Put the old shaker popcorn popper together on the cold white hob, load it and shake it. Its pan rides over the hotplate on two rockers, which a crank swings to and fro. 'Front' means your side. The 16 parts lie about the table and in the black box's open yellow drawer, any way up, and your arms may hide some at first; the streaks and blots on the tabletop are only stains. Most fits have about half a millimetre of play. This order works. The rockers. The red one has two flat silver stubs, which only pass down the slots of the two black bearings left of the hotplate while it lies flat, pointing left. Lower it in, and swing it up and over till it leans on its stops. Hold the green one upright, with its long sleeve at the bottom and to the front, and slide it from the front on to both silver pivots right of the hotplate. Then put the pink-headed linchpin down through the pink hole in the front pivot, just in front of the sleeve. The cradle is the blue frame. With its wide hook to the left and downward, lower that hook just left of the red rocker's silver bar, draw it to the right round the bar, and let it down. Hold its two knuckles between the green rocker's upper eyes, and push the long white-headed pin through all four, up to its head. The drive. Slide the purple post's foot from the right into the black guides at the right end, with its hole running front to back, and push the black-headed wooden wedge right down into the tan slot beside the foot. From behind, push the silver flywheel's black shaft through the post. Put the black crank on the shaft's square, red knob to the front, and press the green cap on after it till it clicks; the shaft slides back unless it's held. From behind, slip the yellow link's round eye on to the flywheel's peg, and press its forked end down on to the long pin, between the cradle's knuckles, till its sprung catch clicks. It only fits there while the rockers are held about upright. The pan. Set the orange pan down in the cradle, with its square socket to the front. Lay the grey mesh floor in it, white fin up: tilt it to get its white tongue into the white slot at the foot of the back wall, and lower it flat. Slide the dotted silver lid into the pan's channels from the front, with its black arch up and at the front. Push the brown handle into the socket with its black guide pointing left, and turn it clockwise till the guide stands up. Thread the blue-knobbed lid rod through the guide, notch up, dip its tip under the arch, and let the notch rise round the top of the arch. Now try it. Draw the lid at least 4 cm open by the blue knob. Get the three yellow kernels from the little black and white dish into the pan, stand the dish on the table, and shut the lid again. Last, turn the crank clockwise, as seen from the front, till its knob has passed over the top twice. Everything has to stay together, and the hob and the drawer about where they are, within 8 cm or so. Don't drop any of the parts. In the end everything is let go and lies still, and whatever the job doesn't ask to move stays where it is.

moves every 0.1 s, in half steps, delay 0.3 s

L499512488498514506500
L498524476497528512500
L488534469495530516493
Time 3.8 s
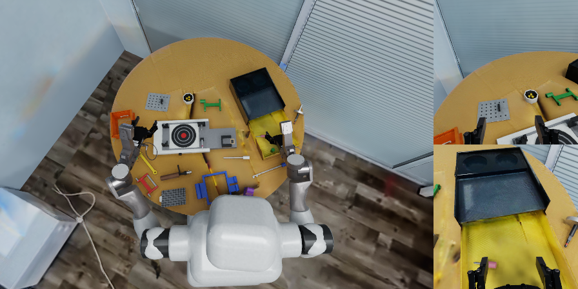C573 R571786354487561578598498518070e590776229 L429750353522526594597502477071e441777228

L488536469493530516493
L488534471493532516492
L488532471493532516495
L488532469493530516494e421452476
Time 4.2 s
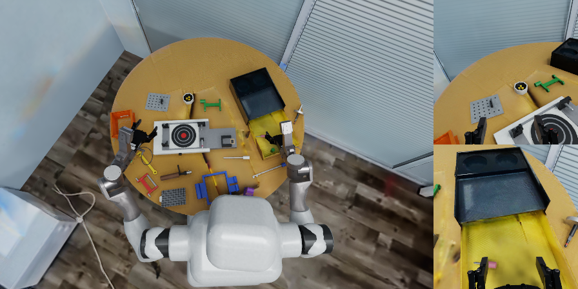C573 R571786354487561578598498518070e590776229 L430754349538530588590509458067e432773224

L490532469495530516500e420444474
L490540469493532518494
L492538469493534518500
L492534471493532516494e438442498
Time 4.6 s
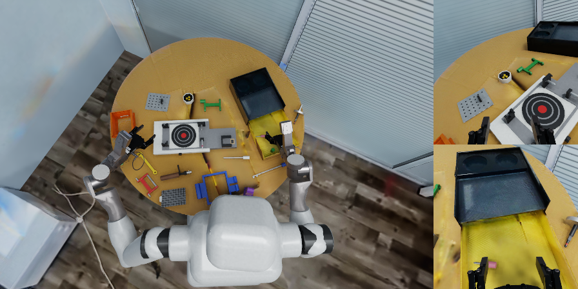C573 R571786354487561578598498518070e590776229 L429759342554537576577516438059e419766220

L492532471493532516500e436434499
L492538467493532518494
L494536468493532516500
L494532470493532514494e451436517
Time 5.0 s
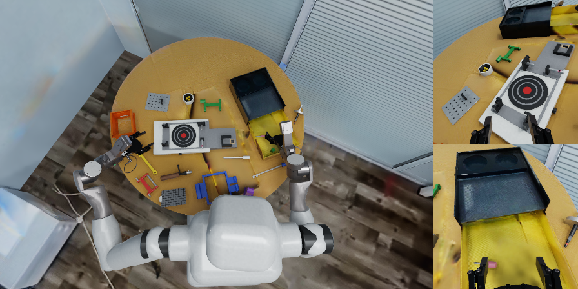C573 R571786354487561578598498518070e590776229 L429764337564544562560521423053e408757219

L492528471495532516500e443416516
L488538469493534518494
L492538467491534517500
L492534469493532518494e462414533
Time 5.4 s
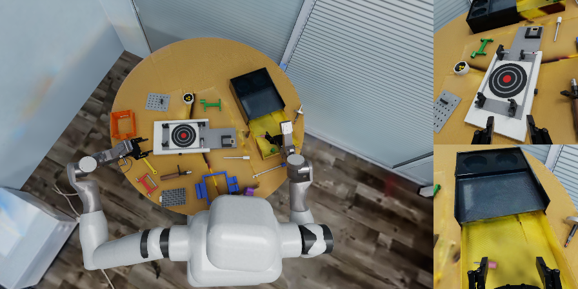C573 R571786354487561578598498518070e590776229 L428771330572555542535524409046e397744222

L492532467495532516500e467412536
L490534467493532518494
L488534467493532518500
L492528471495534516494e489444545
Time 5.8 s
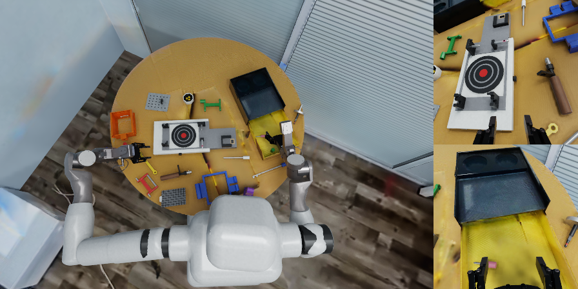C573 R571786354487561578598498518070e590776229 L427777323573564522509523403039e389729228

L488526471495534516500
L488526469495536518495e497452542
L484530465495540520500e499448548
L481534459494546524500e504438562
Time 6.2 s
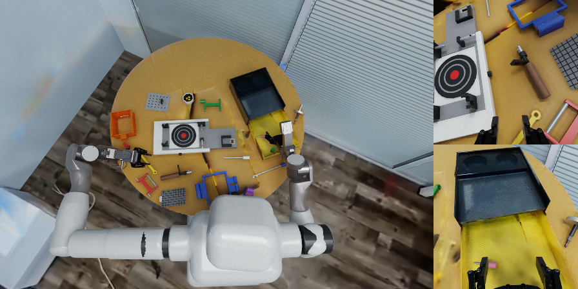C573 R571786354487561578598498518070e590776229 L427784317570572504485519403032e386718235

L477538454494552526500e505434567
L471540450492556530500e509436571
L464540445492560531500e511436569
L463528459494546528500e510444553
